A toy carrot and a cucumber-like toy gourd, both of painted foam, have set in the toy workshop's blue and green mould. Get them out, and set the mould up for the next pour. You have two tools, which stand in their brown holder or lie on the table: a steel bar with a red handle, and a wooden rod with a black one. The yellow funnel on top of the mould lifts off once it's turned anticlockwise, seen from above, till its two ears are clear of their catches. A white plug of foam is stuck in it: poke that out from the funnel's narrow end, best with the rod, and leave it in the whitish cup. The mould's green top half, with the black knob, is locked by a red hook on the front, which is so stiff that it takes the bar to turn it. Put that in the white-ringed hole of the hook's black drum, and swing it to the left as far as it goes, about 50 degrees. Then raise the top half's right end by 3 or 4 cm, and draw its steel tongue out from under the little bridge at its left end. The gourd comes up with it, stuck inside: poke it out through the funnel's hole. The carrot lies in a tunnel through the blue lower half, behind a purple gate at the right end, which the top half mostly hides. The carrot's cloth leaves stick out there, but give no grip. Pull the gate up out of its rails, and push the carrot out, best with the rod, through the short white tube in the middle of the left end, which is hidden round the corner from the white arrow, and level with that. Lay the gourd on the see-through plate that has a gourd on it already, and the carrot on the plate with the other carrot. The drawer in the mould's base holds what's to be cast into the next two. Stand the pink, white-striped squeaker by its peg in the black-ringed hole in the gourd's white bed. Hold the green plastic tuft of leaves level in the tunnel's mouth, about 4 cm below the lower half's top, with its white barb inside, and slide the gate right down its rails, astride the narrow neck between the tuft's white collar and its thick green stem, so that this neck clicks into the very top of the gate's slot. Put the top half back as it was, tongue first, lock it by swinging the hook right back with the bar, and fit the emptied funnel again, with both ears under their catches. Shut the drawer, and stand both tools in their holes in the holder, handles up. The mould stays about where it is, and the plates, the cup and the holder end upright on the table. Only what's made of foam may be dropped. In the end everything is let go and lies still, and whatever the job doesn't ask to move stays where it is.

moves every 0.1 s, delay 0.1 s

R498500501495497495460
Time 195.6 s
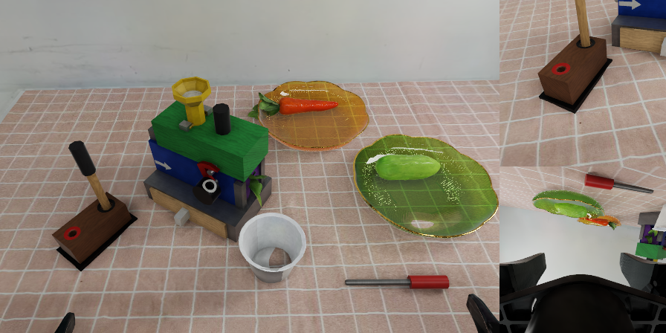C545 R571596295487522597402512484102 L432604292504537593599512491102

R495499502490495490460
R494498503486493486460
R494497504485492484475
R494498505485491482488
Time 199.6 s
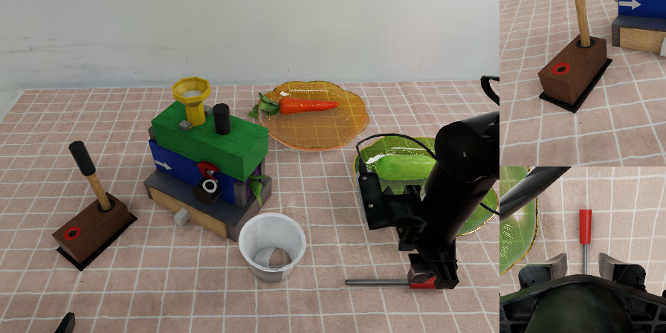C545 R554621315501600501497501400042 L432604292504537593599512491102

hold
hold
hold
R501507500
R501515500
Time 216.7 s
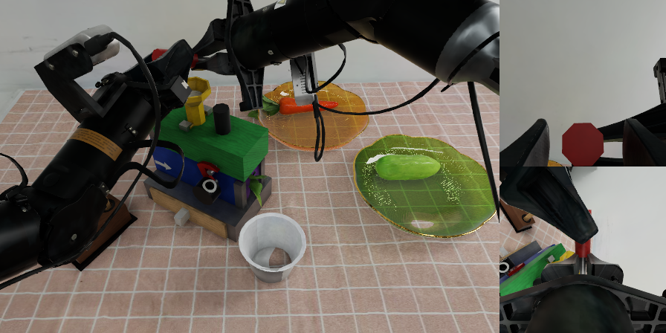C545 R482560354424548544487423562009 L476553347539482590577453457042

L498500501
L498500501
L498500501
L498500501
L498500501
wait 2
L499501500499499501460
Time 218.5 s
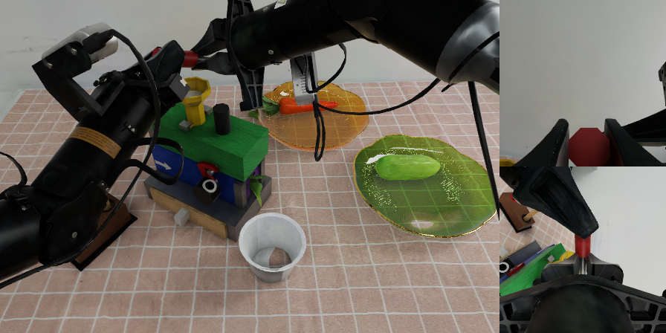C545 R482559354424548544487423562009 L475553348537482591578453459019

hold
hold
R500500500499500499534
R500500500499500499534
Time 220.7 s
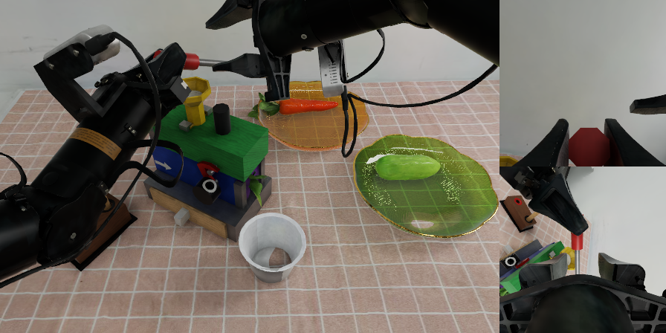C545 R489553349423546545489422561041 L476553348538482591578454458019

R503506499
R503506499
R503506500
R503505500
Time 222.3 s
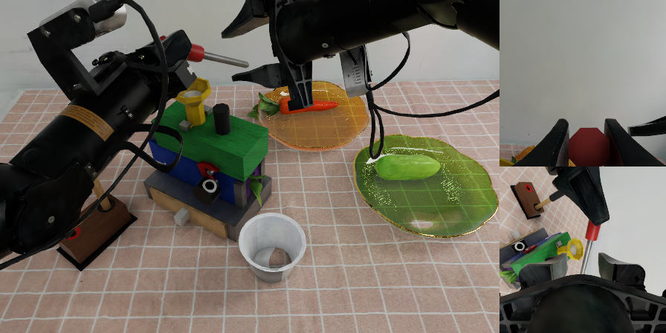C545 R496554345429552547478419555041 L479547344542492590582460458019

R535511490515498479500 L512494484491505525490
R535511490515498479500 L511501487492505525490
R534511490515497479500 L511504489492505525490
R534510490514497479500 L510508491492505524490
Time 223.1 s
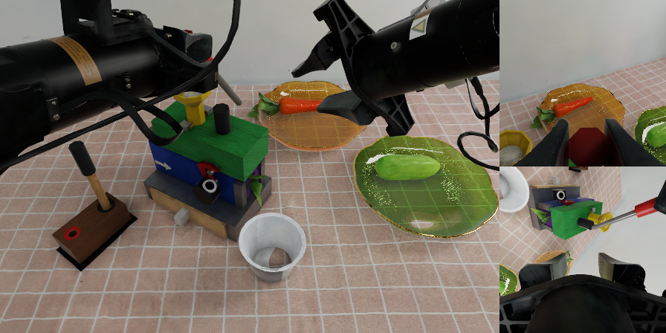C545 R518559336450562560440425528041 L486545336549529582587497450019

R533509489514495479500 L507519497492507525490
R533508489514495479500 L506520498493507525490
R533508490514495478500 L505521498493507525490
R532508490513495478500 L505524499493507524490
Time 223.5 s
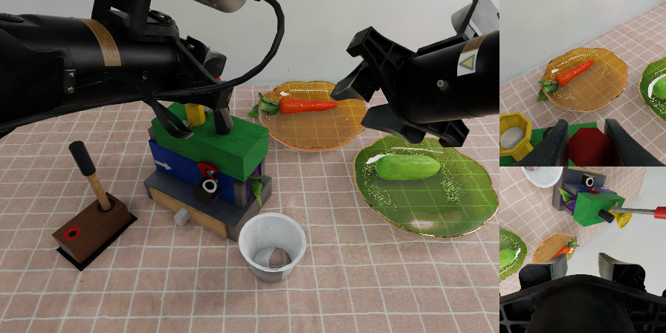C545 R529561331460563566424437514041 L489549335546546576581513443019

R532507490513495478500 L504526501493507524490
R531507489513495478500 L505530504493507525490
R531507489512495478500 L506533506492507525490
R530507489512494478500 L506537509492507525490
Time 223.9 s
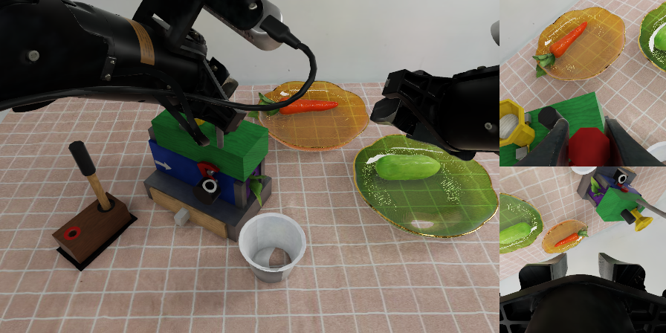C545 R539563326470562573411454503041 L492556335539562568570528435019

R528507490511494479500 L506538510493507524490
R519505494508496485500 L503529508495505518490
R517505495508497486500 L501526506496503513490
R516505495507497486500 L500523505497502510490
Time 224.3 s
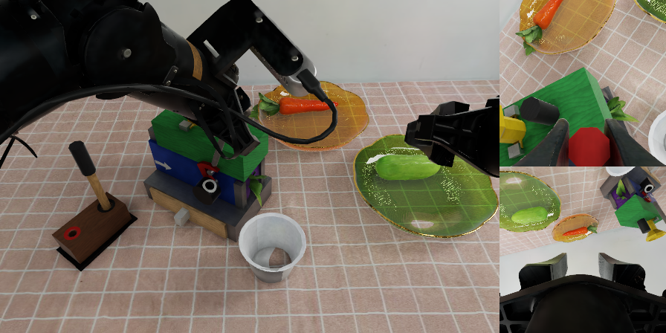C545 R547565322478559578404472494041 L495566337530573561558537428019

R516504495507496486500 L500522504497502510490
R512503497505497489500 L499519503498502509490
R510503498505497490500 L497516502498501507490
R509503498505498491500 L496514502498500505490
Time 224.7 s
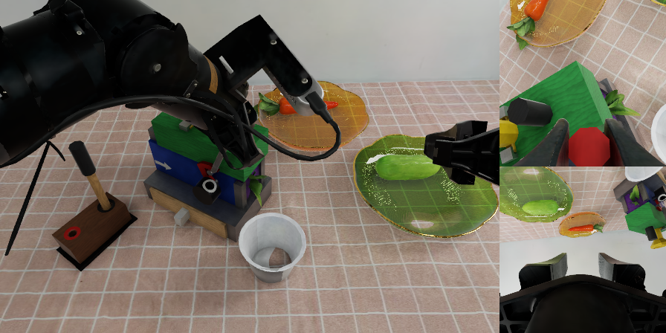C545 R552566320482557580402484489041 L496571338527576559554539426019

R509503498504498491500 L496514501498500504490
R509503498504498492500 L497515502499500504490
R508503498504498492500 L497514502499500503490
R508503498504498492500 L498513503
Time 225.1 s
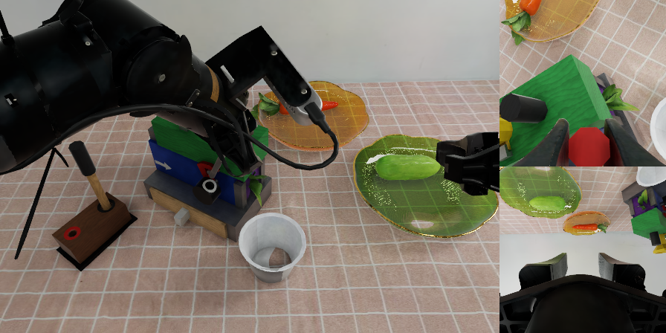C545 R555567319485555582401492487041 L496574338526577558553539425019

R506502499503498493500 L498511503
R503501500502498495500 L498509503
R502501501502499497500 L497507502
R501501502 L497507502
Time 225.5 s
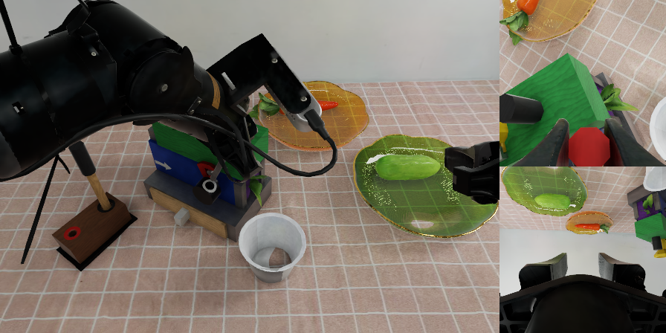C545 R556568318486554583401497485041 L496575338526577558553539425019

R501501502 L497506502
R500500502 L497506503
R500500502 L497506503
R501501502 L497506503
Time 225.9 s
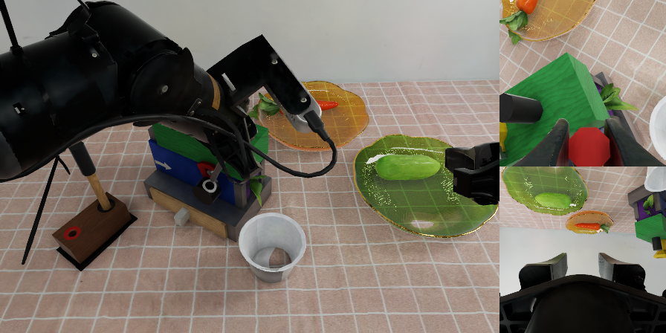C545 R557568318486553584401498485041 L496575338526577558552539425019

R501501502 L497506503
R500501502 L497506503
L497505502
L498503501
R501501502 L498502500
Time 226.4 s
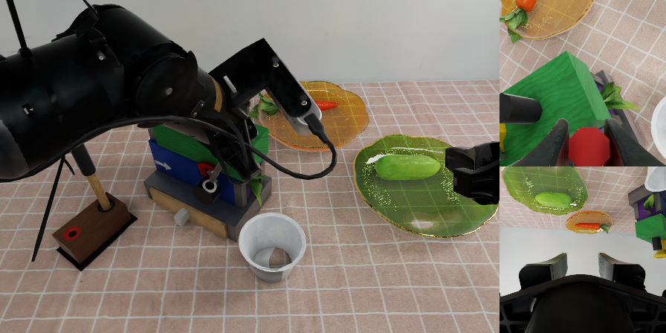C545 R557568318486553584401499485041 L496576338525577558552540424019

R501501502 L498501500
L498501500
L498501500
hold
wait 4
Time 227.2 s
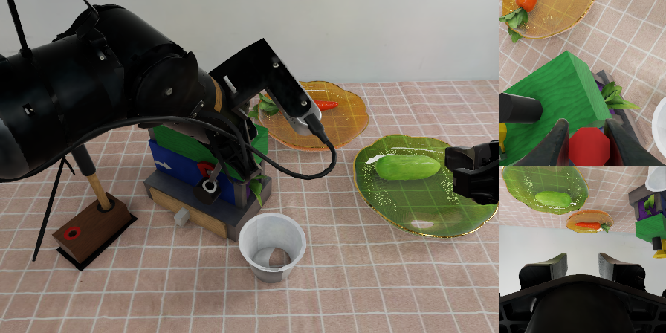C545 R557568318486552584401499484041 L496576339525577558552540425019

L498501499
L497501499
L497501499
L497500499
L498500499
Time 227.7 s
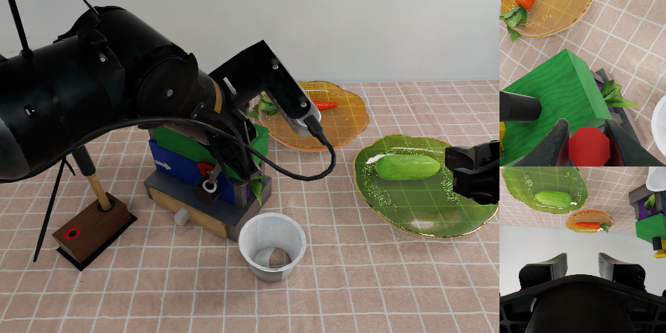C545 R557568318486552584401499484041 L496577338524578558552540424019

L498499499
L498499500
L498499500
L498498500
L498498500
L498499500
L498499500
L498498500
L498498500
L498499500
L498499500
L498499500
L498499500
L498499500
L498498499
L499498499
L499498499
L499498499
L500501500
L500504500499500501490
L501506501
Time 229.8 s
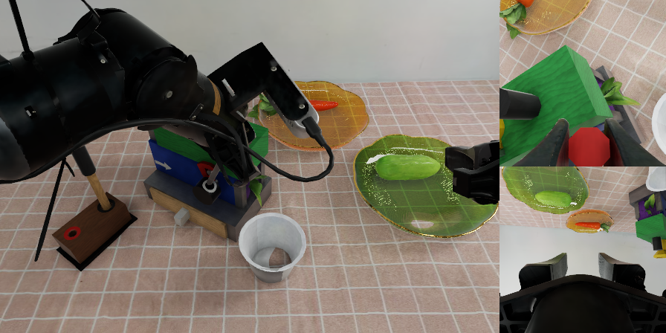C545 R557568318486552584401499484041 L495578338524578558552540424019

L501508502499500501490
L502511502498500502490
L502512502
L502511503498500502490
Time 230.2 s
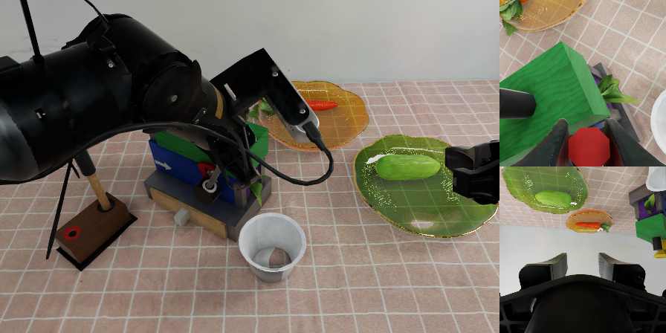C545 R557568318486552584401499484041 L495580339523579557551539424019

L502511502
L502510502
L499508502
L496506502498500499490
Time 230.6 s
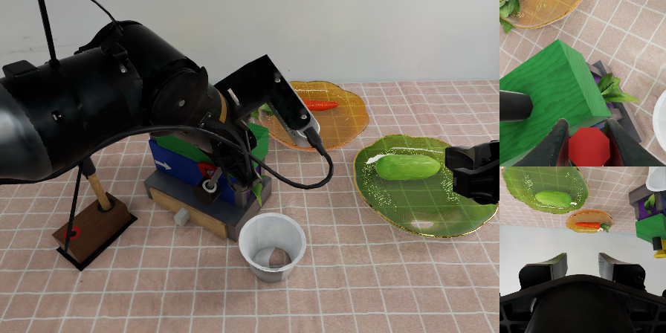C545 R557568318486552584401499484041 L495582339522580556551540424019

L495506503
L496505502
L498503501
L499502500
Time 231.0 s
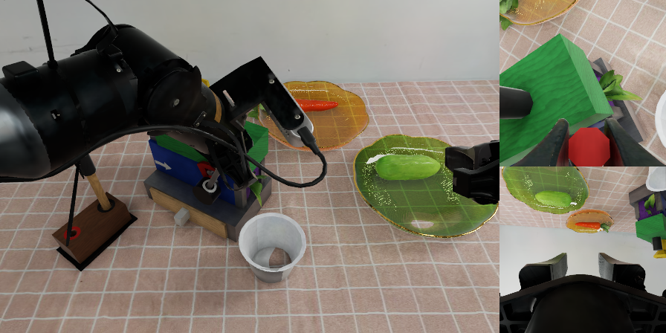C545 R557568318486552584401499484041 L494583340522580555551539423019

L499501500
L499502500
L499502500
L499502500
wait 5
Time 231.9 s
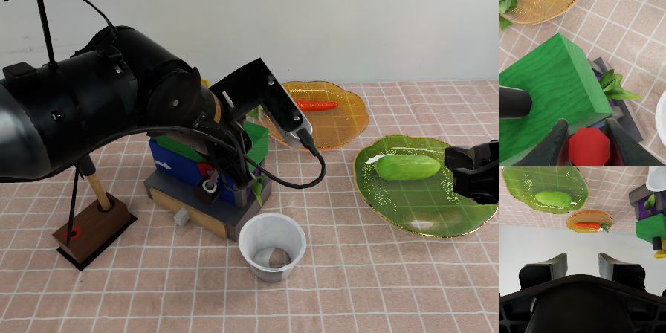C545 R557568318486552584401499484041 L494583340522580555551539423019

L497507502
L494513503
L491509506499496494490
L490501507498492489490
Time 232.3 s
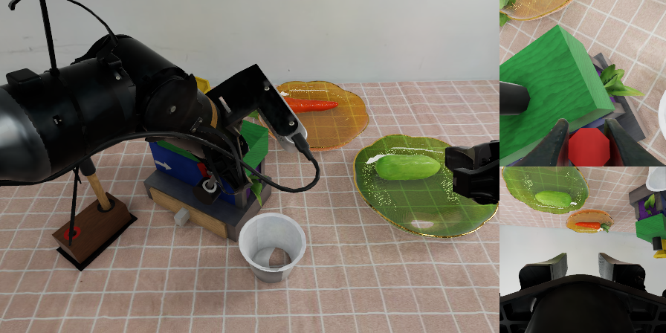C545 R557568318486552584401499484041 L492586341522581555551538423019

L489494508497489485490
L488494508496487484490
L485494510494484482490
L482494511493482481490
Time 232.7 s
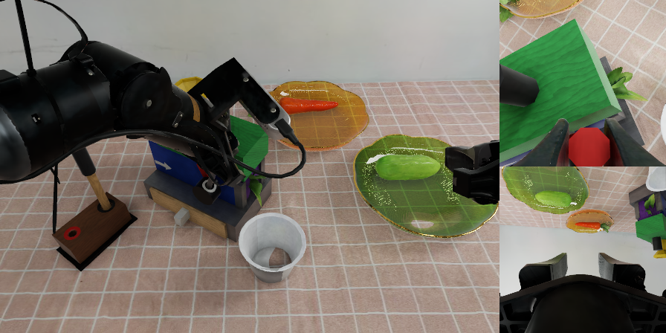C545 R557568318486552584401499484041 L490585343528579554560529426019

L480495511492481481490
L480496511492480481490
L480497511491480481490
L479498511490479481490
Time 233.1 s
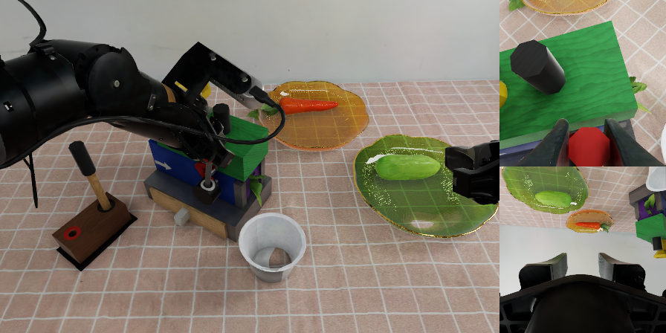C545 R557568318486552584401499484041 L486584345533577554574514434019

L479499511489479481490
L479500511488479482490
L479502511487480482490
L479503511486480483490
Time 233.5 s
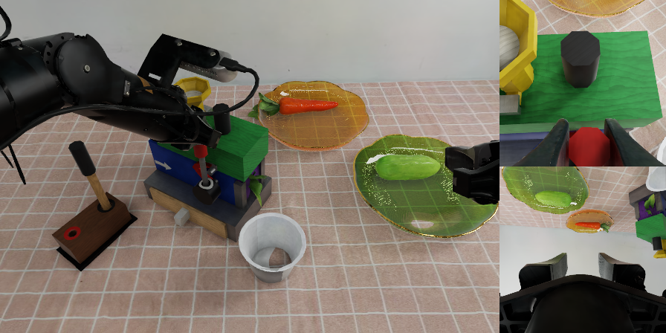C545 R557568318486552584401499484041 L481584348537576553584496447019

L480504510485480483490
L480505510485480484490
L480507510484481484490
L481508509483481484490
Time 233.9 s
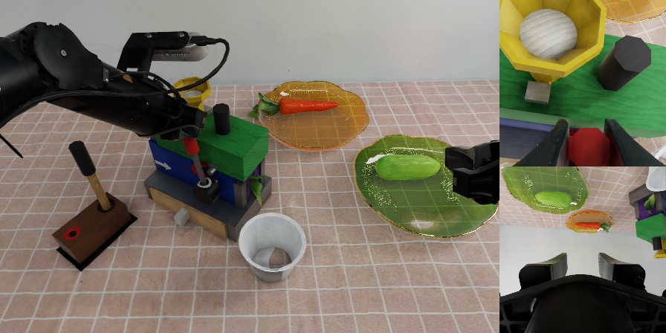C545 R557568318486552584401499484041 L476585351540577550590478462019

L481509509483481485490
L481510509482481485490
L481511509481481485490
L482512508481483486490
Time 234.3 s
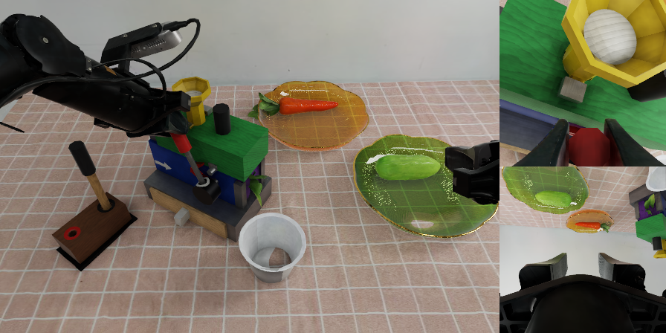C545 R557568318486552584401499484041 L471587354543578546590462480019

L485510506484485489490
L490508503489489492490
L492506502492491495490
L493506502493491495490
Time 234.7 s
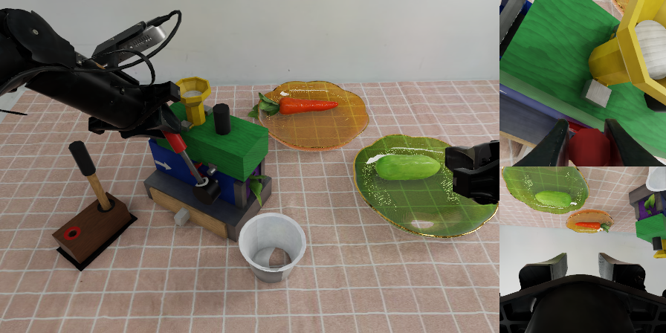C545 R557568318486552584401499484041 L468588355545579541589455490019

L493506502493492495490
L496504501496492498490
L499502499498492502490
L501500498500491505490
L504498497502493507490
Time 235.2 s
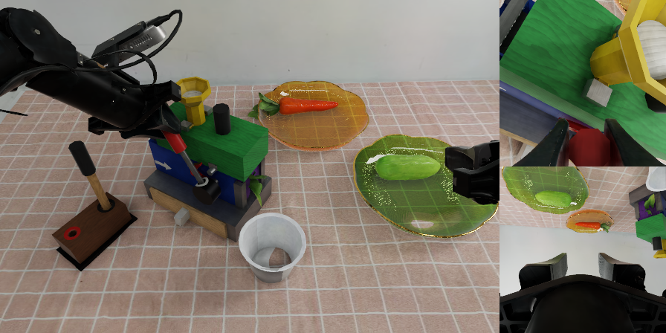C545 R557568318486552584401499484041 L468588354543580542589455494019

L504498498503497506490
L503498499503500504490
L502499500502501503490
hold
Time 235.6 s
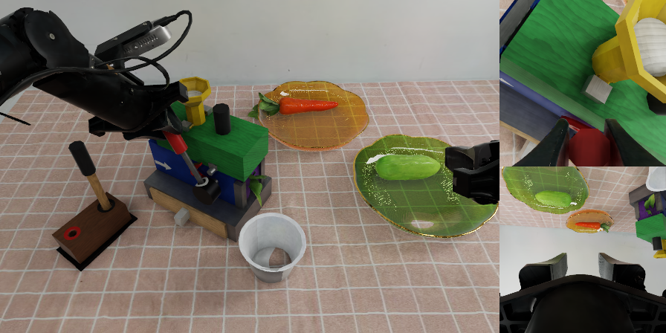C545 R557568318486552584401499484041 L469588354537581545591459499019

hold
R484499502500494501500 L499494502
R469499504500489502500 L497488503
R462496504500486503500 L496484503
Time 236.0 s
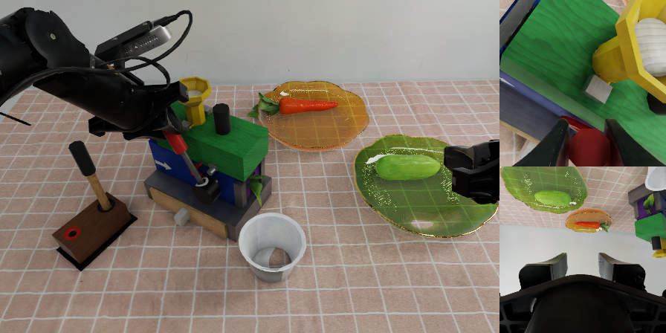C545 R555568319484552584402499482041 L469587354536582545592460499019

R456494504501484504500 L495482504501500502490
R454492504502483504500 L495482504
R454491504502484504500 L494482504
R454490504503484505500 L493481505
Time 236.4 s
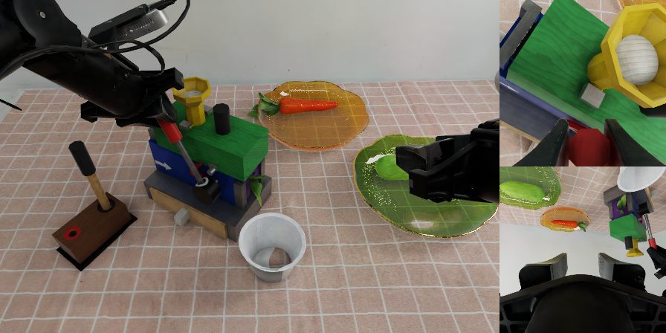C545 R542568320469552580406496466041 L467582354535582546593462497019

R453490503503485505500 L492479505
R452487503504485506500 L492477505500500500490
R452486503505486506500 L487474496501498501490
R452487504506486507500 L483472487502497502490
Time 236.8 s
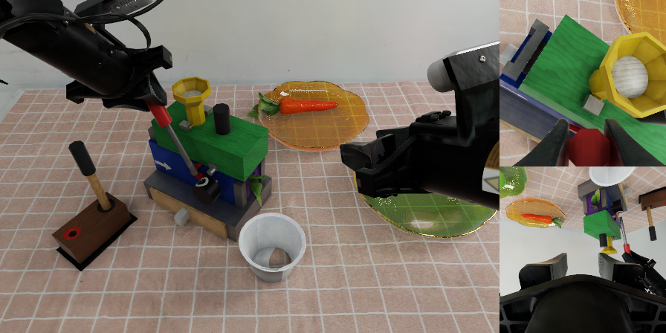C545 R527567321454549574413493451041 L464576356534582546593463497019

R452487504506487507500 L479469481502496502490
R468489503505491505500 L486474485502497501490
R468491504505493506500 L482477486503495503490
R464493506506493506500 L475478485505493505490
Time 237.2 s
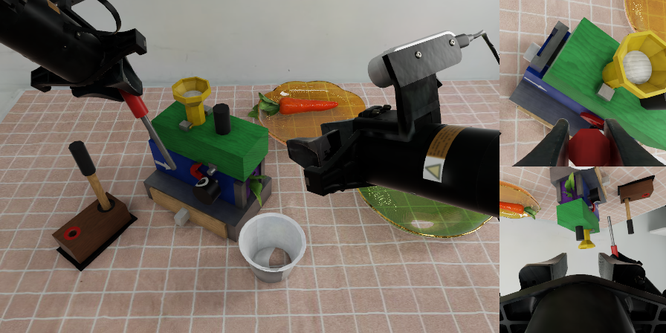C545 R513565323442543569421490440041 L458568351530582548594466500019

R457493509506492507500 L468477482505492506490
R455497510507492508500 L463480482506490507490
R455500511507493508500 L462484483506490508490
R456502511507494507500 L461486484506489508490
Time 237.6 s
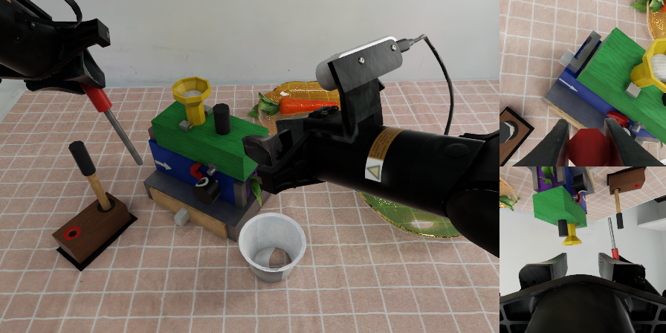C545 R500567325434536566426489433041 L448562346519581555596473506019

R457504510508496507500 L460487486507489508490
R458506509508497507500 L460487488508488509490
R460508509508497508500 L461488489509488509490
R462511508509498507500 L462490490509489509490
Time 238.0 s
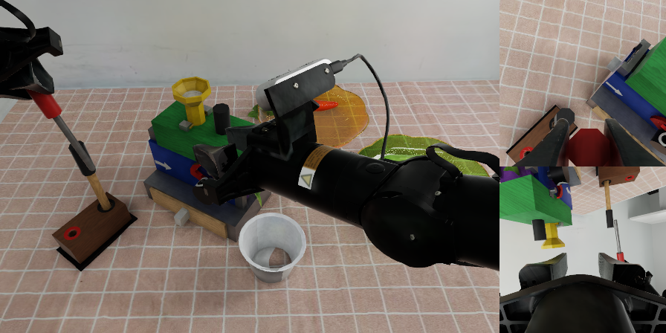C545 R486572328429528564431489428041 L435560340504580560597483516019

R462513506509498507500 L462492490509489509490
R463514504509498507500 L462494491509489509490
R465516504509499507500 L463496491509490510490
R467518503509500507500 L463497492510490510490
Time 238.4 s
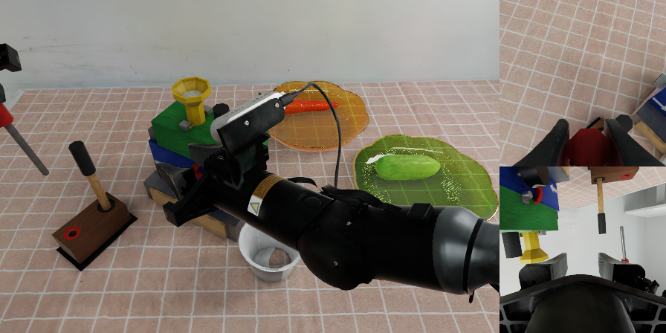C545 R474580330425519564434491425041 L422559336488575565596492527019

R468520503510501507500 L464497491510491511490
R469520505509501506500 L476495495508494507490
R470520507509502505500 L488493499506497504490
R470520508508502504500 L497492502504499501490
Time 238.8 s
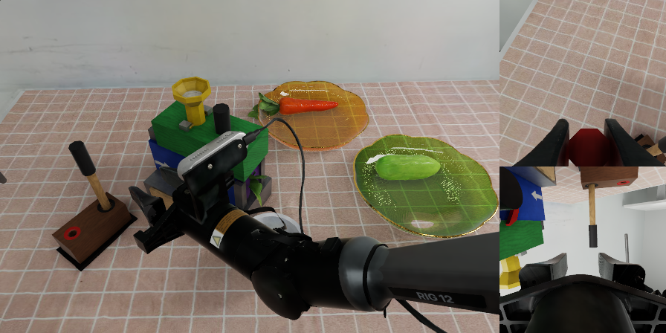C545 R462590330424510564435495424041 L412561332475569568594500535019

R471519511507502504500 L500492503504499500490
R473517513506503503500 L500492503503499500490
R476514512505502503500 L500493503503500500490
R480510511504502502500 L501493503503500500490
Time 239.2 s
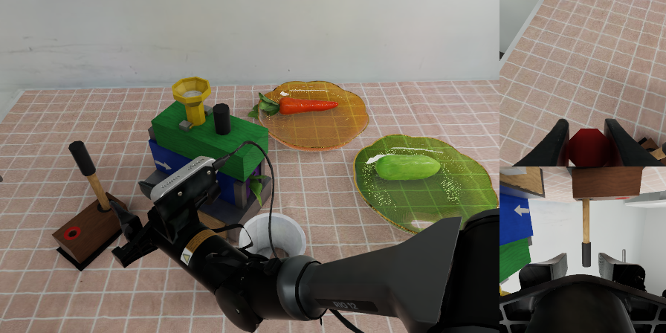C545 R453600333424504565435498424041 L411560332474568568593501536019

R488503507503502502500 L501493503503500500490
R490500507502502502500 L501493503503500500490
R491497508502502502500 L501493503503500500490
R490497509502501502500 L501493503503500500490
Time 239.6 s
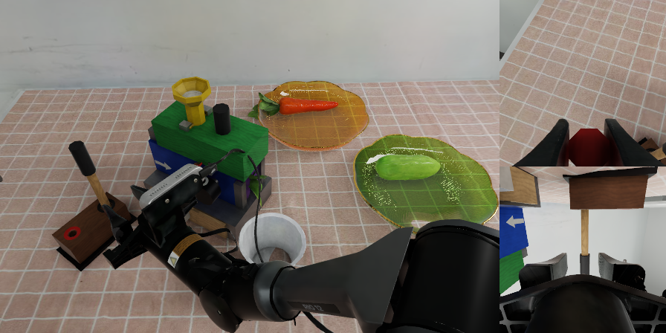C545 R448604336425502566434499425041 L411560332474568568593501536019

R491498507 L501493503503500500490
R492499506 L501493503503500500490
R492500505 L501493503503500500490
R492501505501501500500 L501494502
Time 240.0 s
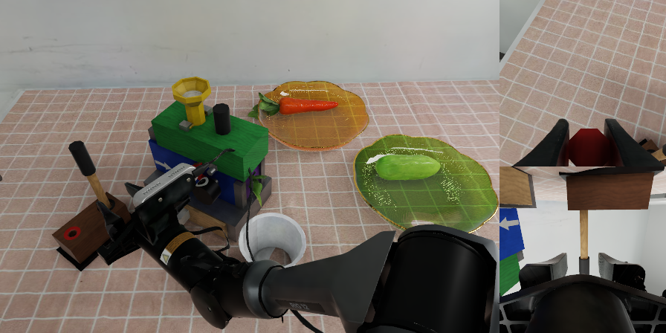C545 R445605337425500566434498425041 L411560332473568568593500536019

R492501506 L501495501
R495499504 L501496501
R497498503 L501496501
R498497502 L501496501
